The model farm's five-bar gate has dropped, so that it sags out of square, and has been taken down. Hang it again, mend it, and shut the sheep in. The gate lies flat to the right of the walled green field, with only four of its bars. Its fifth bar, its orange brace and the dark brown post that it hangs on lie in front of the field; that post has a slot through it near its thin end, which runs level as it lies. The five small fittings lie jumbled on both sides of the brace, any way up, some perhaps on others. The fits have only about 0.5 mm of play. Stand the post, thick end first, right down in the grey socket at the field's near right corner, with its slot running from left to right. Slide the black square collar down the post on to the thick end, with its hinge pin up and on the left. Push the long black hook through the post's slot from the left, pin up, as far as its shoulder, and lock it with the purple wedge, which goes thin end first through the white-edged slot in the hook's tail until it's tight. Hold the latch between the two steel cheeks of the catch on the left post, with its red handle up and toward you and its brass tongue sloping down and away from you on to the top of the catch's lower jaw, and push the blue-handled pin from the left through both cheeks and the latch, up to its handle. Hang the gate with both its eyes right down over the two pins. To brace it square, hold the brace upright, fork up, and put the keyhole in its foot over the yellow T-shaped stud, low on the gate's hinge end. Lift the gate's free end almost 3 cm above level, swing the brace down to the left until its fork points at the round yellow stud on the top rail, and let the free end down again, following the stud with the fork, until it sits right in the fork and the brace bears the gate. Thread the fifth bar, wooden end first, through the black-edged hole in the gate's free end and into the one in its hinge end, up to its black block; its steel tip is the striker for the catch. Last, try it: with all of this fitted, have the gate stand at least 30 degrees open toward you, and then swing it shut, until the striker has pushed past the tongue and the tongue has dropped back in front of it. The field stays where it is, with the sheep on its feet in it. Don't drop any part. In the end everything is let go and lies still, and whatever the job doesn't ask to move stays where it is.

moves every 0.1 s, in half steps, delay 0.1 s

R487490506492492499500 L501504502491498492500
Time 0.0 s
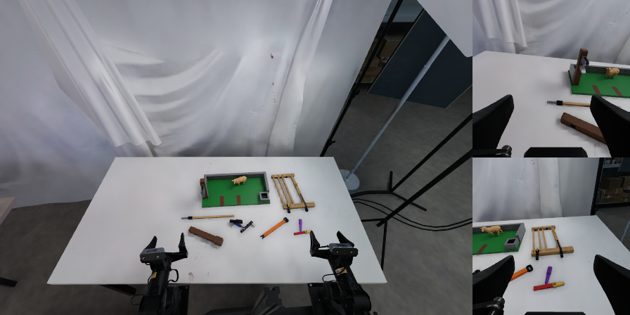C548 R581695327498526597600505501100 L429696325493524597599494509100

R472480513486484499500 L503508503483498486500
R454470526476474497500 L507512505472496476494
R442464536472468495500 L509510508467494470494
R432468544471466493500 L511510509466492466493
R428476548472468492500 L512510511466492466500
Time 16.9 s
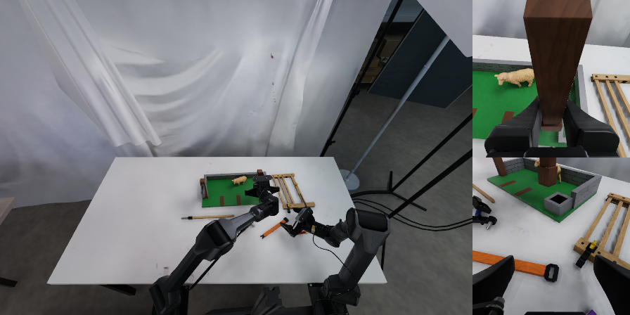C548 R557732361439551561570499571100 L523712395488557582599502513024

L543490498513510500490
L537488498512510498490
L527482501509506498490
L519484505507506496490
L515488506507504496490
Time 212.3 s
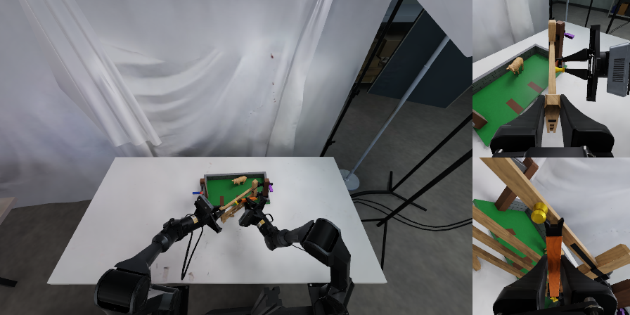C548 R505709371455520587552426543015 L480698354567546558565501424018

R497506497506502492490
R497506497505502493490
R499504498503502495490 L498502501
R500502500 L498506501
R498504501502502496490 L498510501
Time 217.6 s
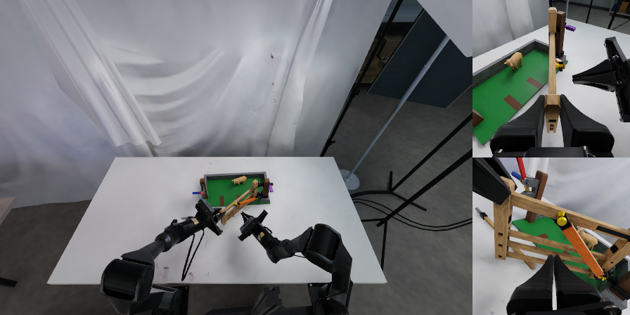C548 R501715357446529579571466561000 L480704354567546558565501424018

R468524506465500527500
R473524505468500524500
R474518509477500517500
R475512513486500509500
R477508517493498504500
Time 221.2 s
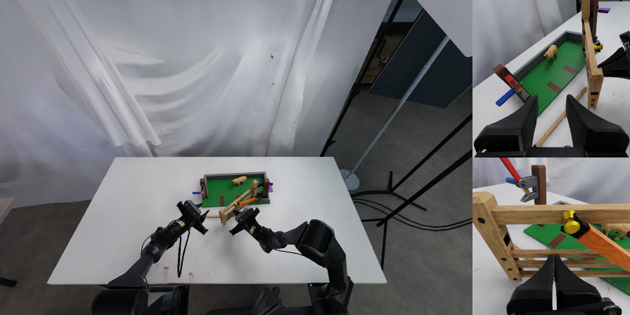C548 R492720361441536572576495565000 L459700357546548575572530437035

L445504544506484526500
L438508542505482530500
L431510542501480533500
L443508535500484528500
L436514530497484531500
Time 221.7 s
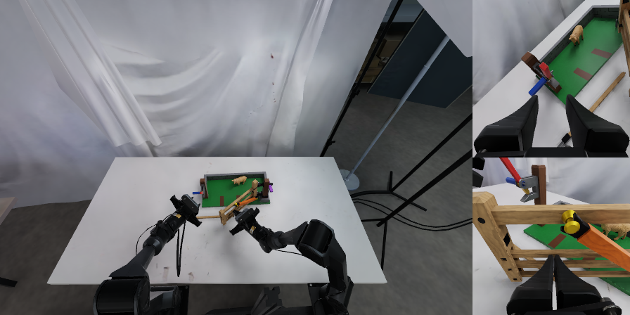C548 R492720361441536572576495565000 L447701366527552581570547447035

L428518529493484535500
L443514522495488528500
L442518518489488530500
L436524514483488533500
L428532511477488538500
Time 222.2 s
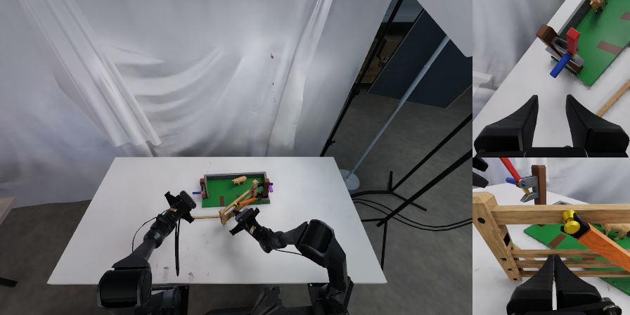C548 R492720361441536572576495565000 L435705371508560580563559449035

L427538504471490537500
L435542494466496537500
L441544489462500535500
L456548479455504527500
L467548473454506520500
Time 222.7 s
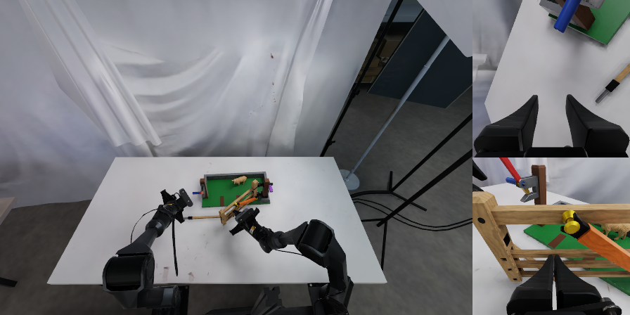C548 R492720361441536572576495565000 L422713371489575565550561439035

L480546467453512516500
L489546465454516510500
L500542463454520505500
L510540463456524500500
L520534462456526495500
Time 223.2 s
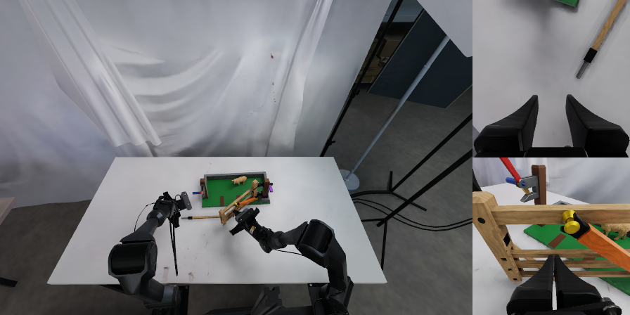C548 R492720361441536572576495565000 L420722364487591540538542417035

L529528463458528491500
L537522466463532487500
L541520471466534481500
L541516486470532480500
L536514499476528481500
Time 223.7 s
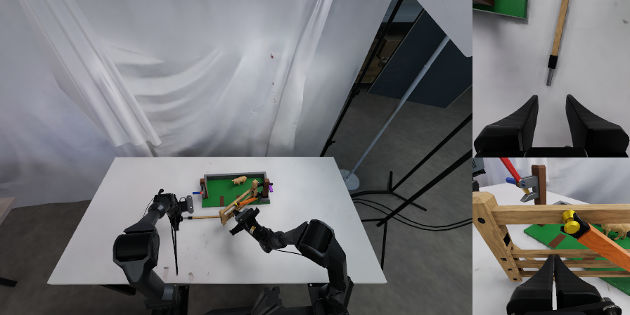C548 R492720361441536572576495565000 L426727359501598518521517404035

L531512505480522483500
L518508503485514489500
L513506502491510492500
L508504504492508494500
L509504508494508492500
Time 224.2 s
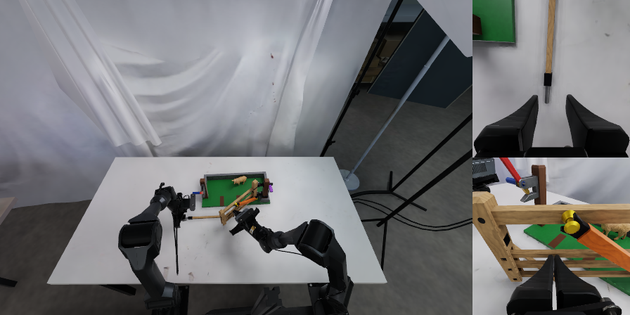C548 R492720361441536572576495565000 L431729361512599507510506401035

L509504508492510494500
L509504508492508494500
L508504506492508494500
L506502500495506497500
hold
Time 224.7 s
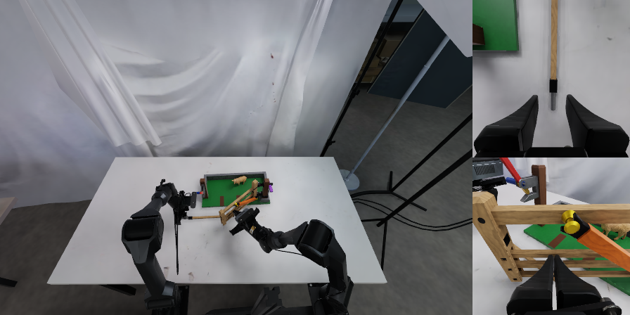C548 R492720361441536572576495565000 L433730364517599503505503400035

L500500494
L500500494
L500500494
L499498496
L500500497
hold
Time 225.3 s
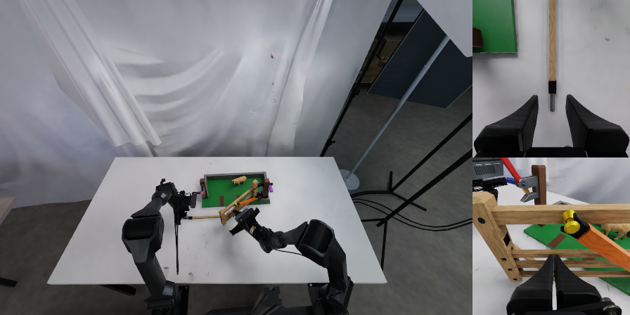C548 R492720361441536572576495565000 L433730363517599502504502400035

hold
hold
L503518500499498498500
L506532500
L507538502
L505530503
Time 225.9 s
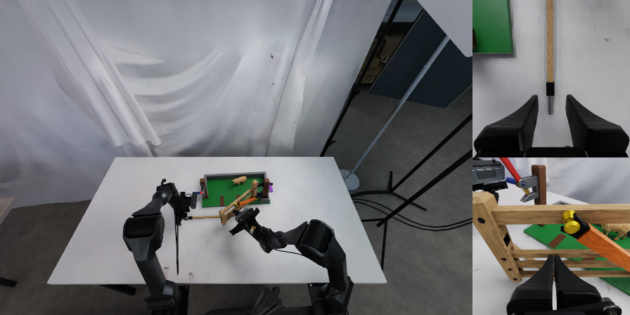C548 R492720361441536572576495565000 L434733362517598500504499400035

L504528502
L506526500
L507526499
L509522498
L509520498
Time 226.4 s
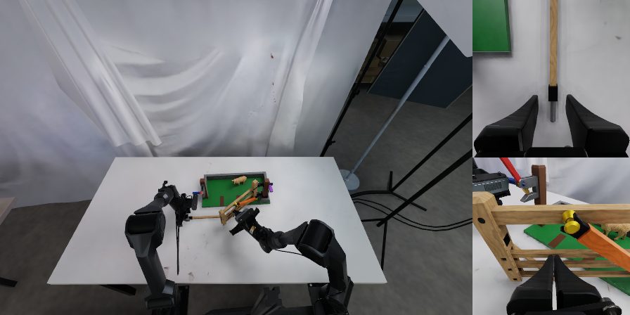C548 R492720361441536572576495565000 L434738363518598501505500400035

L509522498
L509524498
L509520498
L509512498
L509508498
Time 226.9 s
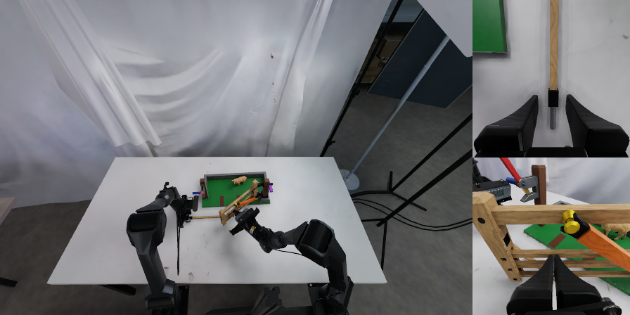C548 R492720361441536572576495565000 L434740363518598501505500400035

L507506496
L507506496
L507506496
L506504498
L503502500501500502465
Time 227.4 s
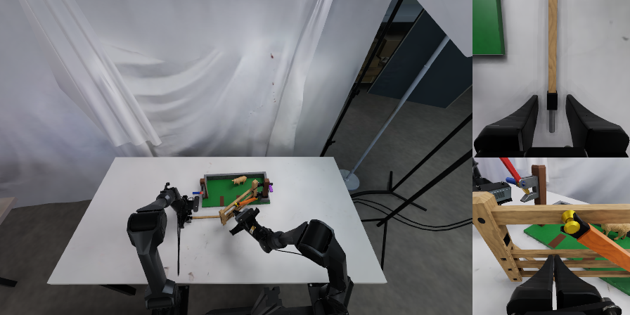C548 R492720361441536572576495565000 L435741363518598501505500400035

L500502500500498500465
L500500500500498500480
L499500498500500500489
L499500498500500500489
L499500498500500500489
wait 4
L478484495
L457470492
L437456490
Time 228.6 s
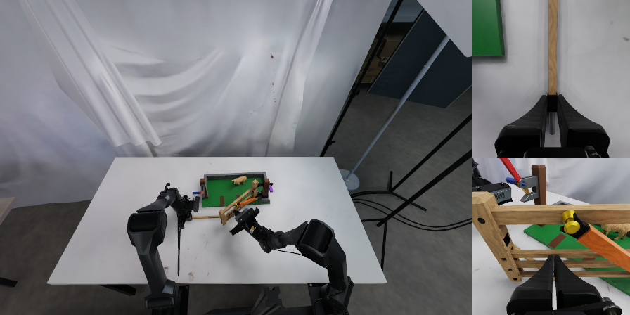C548 R492720361441536572576495565000 L434741363518598502505501400012

L429448487
L432438479500498503490
L437430472501496504490
L454432455501488502490
L468438438501480502490
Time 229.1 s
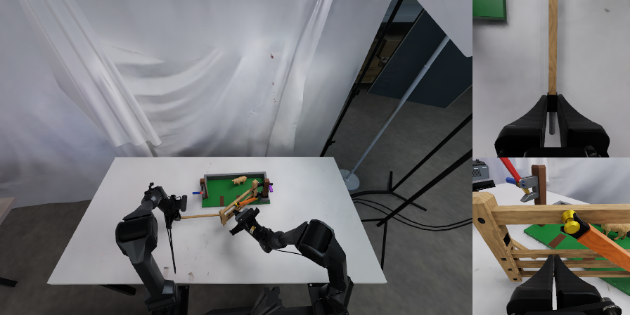C548 R492720361441536572576495565000 L421730358518598503510501401012

L478446424500476500490
L488464445499482498490
L491468442499480498490
L494468434499476498490
L497464419499470498490
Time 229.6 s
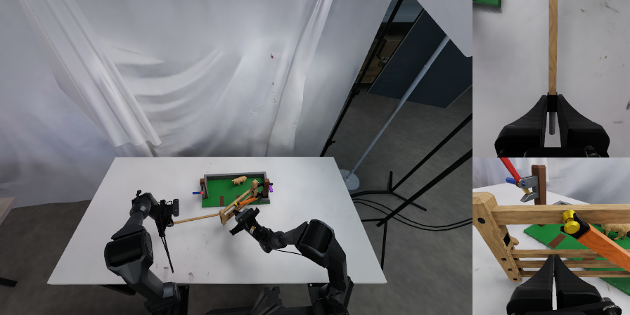C548 R492720361441536572576495565000 L418723346517598506522502403012

L498472442499476498490
L503478438500476497490
L505480431500474497490
L509480417499468496490
L516486416499466496490
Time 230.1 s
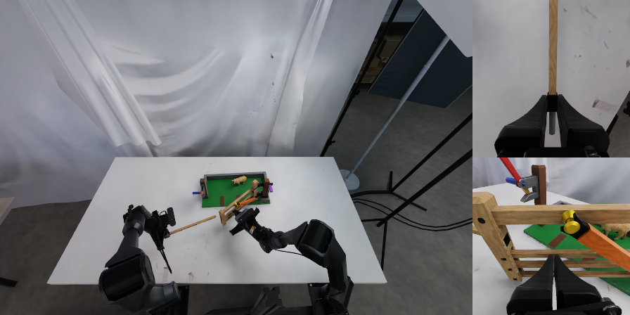C548 R492720361441536572576495565000 L419718332516598510540502408013

L522492414500464494490
L522496421500466494490
L516496447500476497490
L523496462500484497490
L528496471500486497490
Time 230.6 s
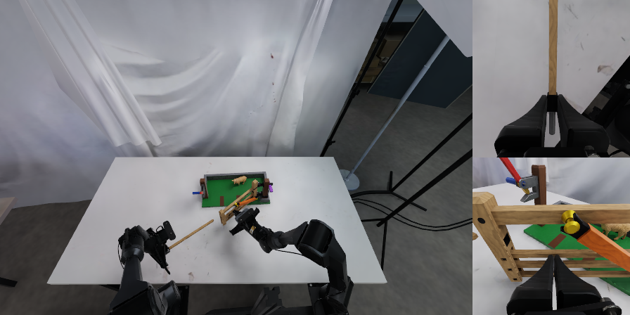C548 R492720361441536572576495565000 L423717317516598513558502418013

L532496473500488497490
L532496476499490496490
L527496480500492497490
L518496487
L516496497
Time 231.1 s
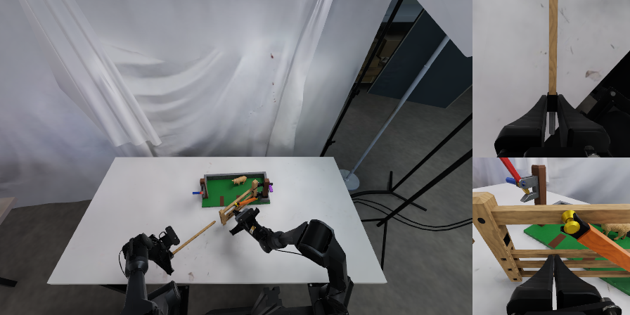C548 R492720361441536572576495565000 L428718312515598515564502423013

L517494504
L518494509
L516494510
L515492511
L509494511
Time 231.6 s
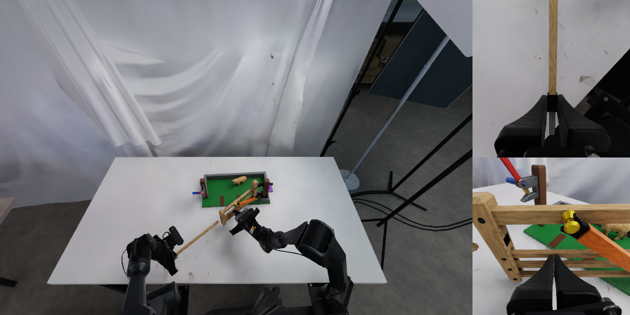C548 R492720361441536572576495565000 L431718312517598514564500423013

L502494509
L496494508
L496494508
L496494508
L495494507
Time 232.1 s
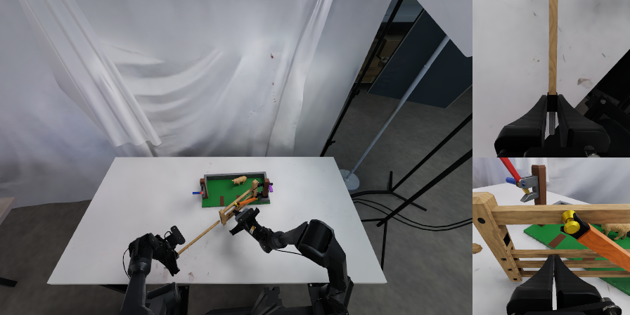C548 R492720361441536572576495565000 L433718312517598514564500423013

L495494507
L495494507
L497494505
L497496503
hold
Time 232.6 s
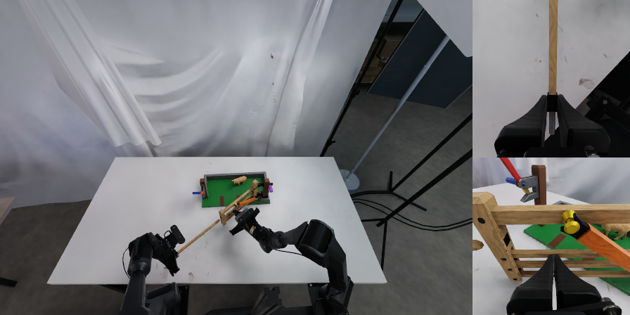C548 R492720361441536572576495565000 L432717313516598515564501423013

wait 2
L504500505499498498490
L508498509
L509498511499498496490
L509498511
L509500511
L512500511
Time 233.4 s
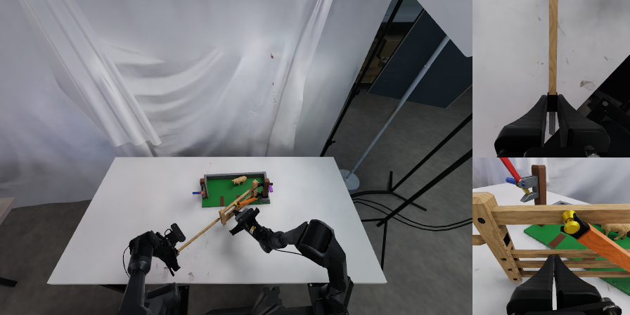C548 R492720361441536572576495565000 L433716314516598515564501423013

L512500511
L512500511
L512500508
L512500508
L508502506
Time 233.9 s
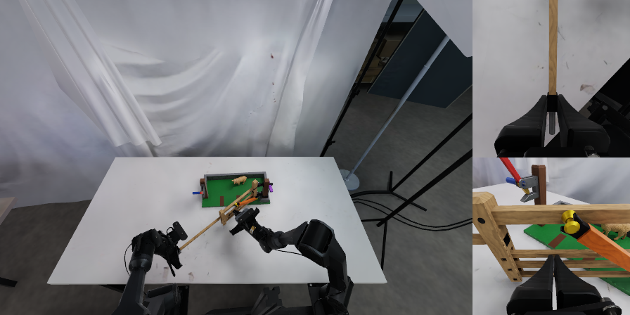C548 R492720361441536572576495565000 L435716316517597515564501423013

L505500506
L504500505
L504500505
L504500505
L504500505
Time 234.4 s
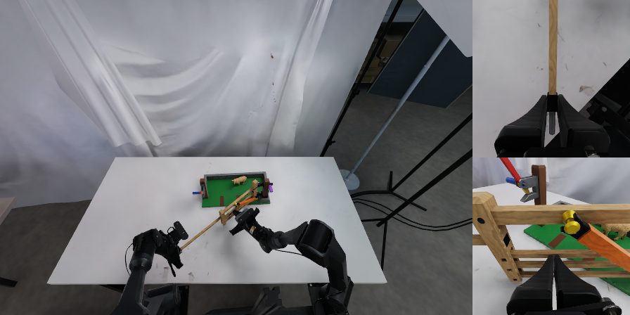C548 R492720361441536572576495565000 L435716316517597515565501424013

L503500503
hold
hold
L520498517
L538496533
L552496543
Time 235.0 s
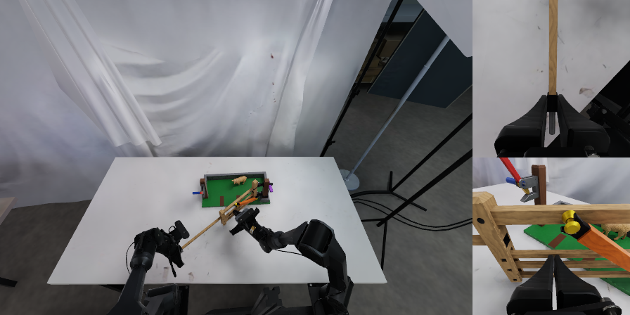C548 R492720361441536572576495565000 L437716318517597515564500423013

L553496547
L553496547
L553496547
L551496546
L550496547501500502490
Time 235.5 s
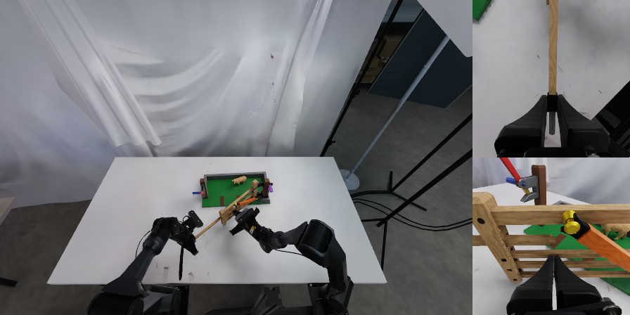C548 R492720361441536572576495565000 L449716327518597514565499424013

L550496547
L551496548
L550496547
L543498542
L531498531
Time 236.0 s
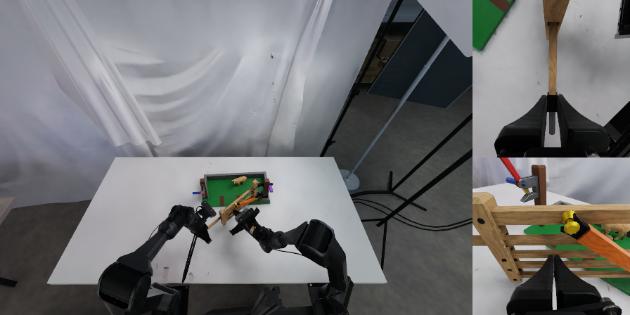C548 R492720361441536572576495565000 L461715337518597514565499424013

L525498526501500502490
L521498522
L517498520
L513498515
L509500514
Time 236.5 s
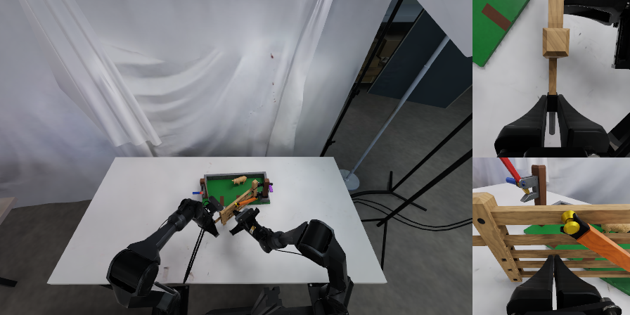C548 R492720361441536572576495565000 L467715343518597514566498425013

L506500510
L506500510
L506500510
L504500507
hold
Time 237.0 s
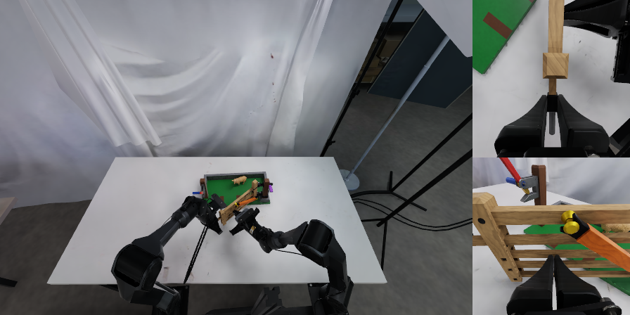C548 R492720361441536572576495565000 L470715345518597514566499425013

hold
L494500500
L494500500
L496500498
hold
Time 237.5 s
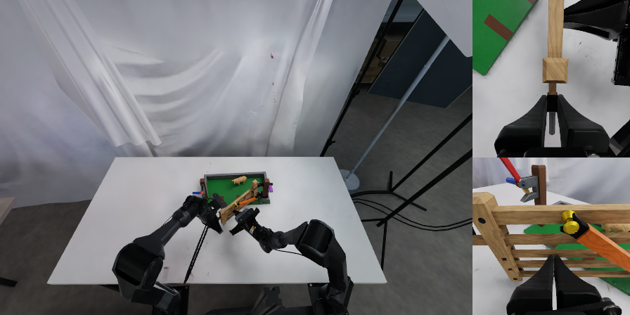C548 R492720361441536572576495565000 L470715346517597514565499424013

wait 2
L504500502
L508498506
L512498508
L512498511
L511500509
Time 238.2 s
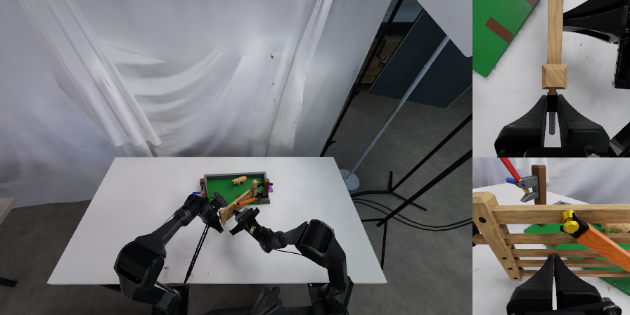C548 R492720361441536572576495565000 L471714347517598515565500424013

L511500509
L512500508
L512498508
L511498509
L511500509
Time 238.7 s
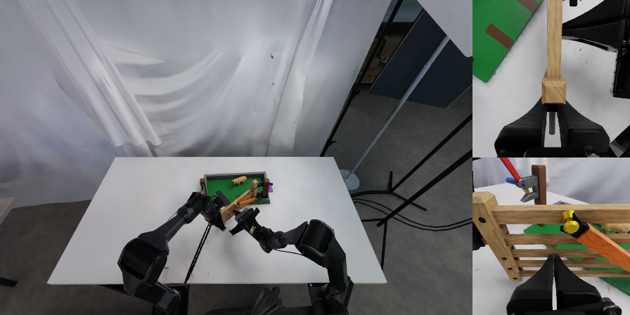C548 R492720361441536572576495565000 L473714348517598514565500424013

L511500509
L511500509
L505500506
L504500505
L503502503
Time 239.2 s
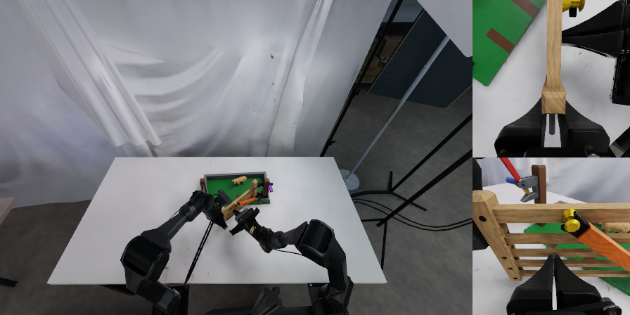C548 R492720361441536572576495565000 L474714350516598514565500424013

L503502503
L504502502
L504502502
L503502503
L503502503
hold
L501500502
L500500500
L500500500500500500514
L500500500500500500512
L500500500500500500509
hold
L498496501
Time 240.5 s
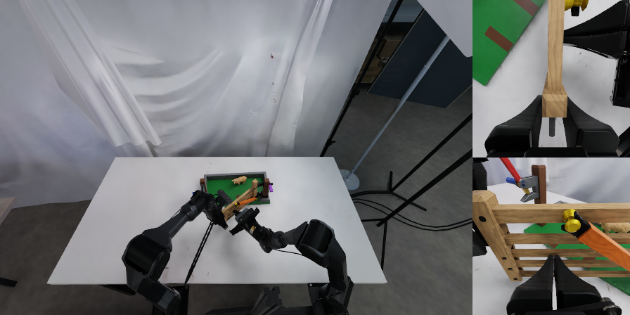C548 R492720361441536572576495565000 L475715350516598513565500424023

L498496501
L498496501
L498496501
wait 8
L495476494
L491452489
L478448490499500493500
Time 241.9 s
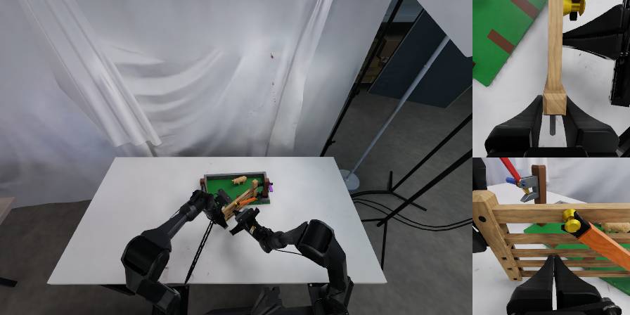C548 R492720361441536572576495565000 L475712350517597515565500424023

L463458490498498486500
L448482500502494475500
L443502506506490466500
L435514510513486466500
L432514518521482469500
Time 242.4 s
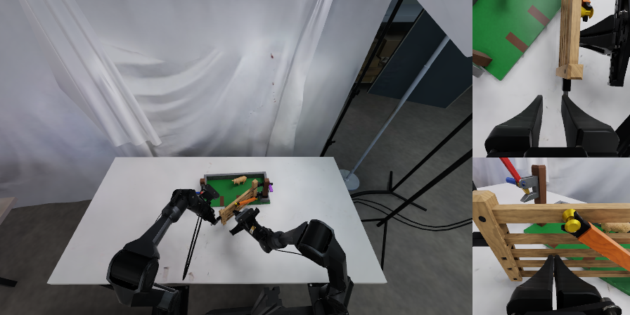C548 R492720361441536572576495565000 L465705351530593520568494427023

L426510521526476475500
L426508521526474481500
L448506513518480487500
L452506509515482493500
L456508503512484495500
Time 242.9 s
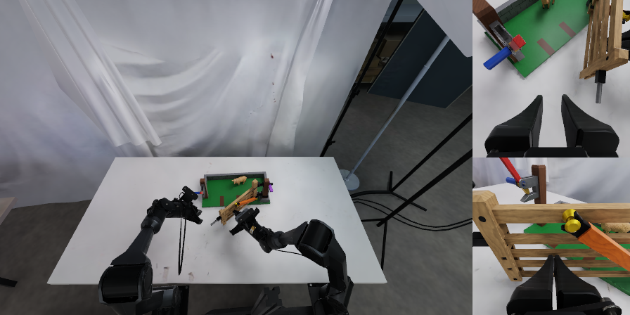C548 R492720361441536572576495565000 L451706356539583540577495436023

L454510502512482495500
L462510501509484495500
L476508499505490496500
L482508497503492497500
L483510496503492497500
